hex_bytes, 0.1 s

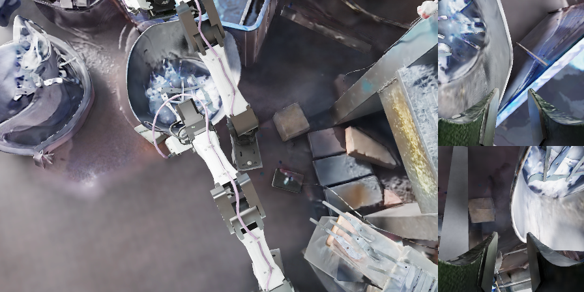R -34 1182 289, -4 97 22, -50 -21 84, 36. L -194 1151 688, -38 92 -12, -45 -7 89, 36. Camera 1571, 0 98 19, 100 0 0

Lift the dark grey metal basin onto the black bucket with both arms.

8007FC80580080080096E8037FE7F880080080096D
